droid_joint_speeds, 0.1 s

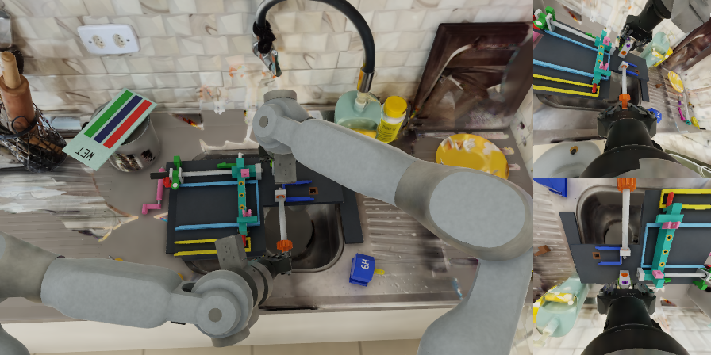R joints -132 -73 80 77 -10 31 -47, 638 -108 99, 33 0 -94, -1 100 0, 38. L joints -18 -63 66 -123 -147 -24 -67, 407 -113 94, 50 -38 -77, 2 -89 45, 15. Camera 126 -62 952, 48 -2 -88, -4 -100 0

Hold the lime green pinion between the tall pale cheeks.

[0.00, 0.00, 0.00, 0.00, 0.00, 0.00, 0.00, 1.00, 0.00, 0.02, -0.02, 0.05, -0.03, 0.06, 0.02, 1.00]
